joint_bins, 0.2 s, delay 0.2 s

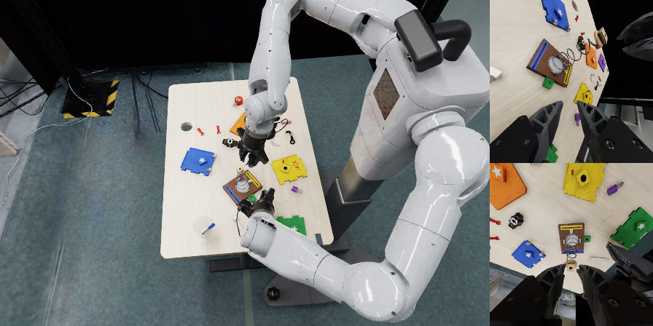R joints 9 -57 -32 -112 -39 -28 46, 387 -48 183, 22 12 -97, -48 88 0, 25. L joints 34 -41 3 -86 -93 40 -24, 333 43 98, -13 -75 -64, -44 -54 72, 24. Camera 428 470 1071, -4 -50 -86, -100 9 0

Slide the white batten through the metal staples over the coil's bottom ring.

128 128 128 128 128 128 128 79 121 129 137 126 147 117 129 76
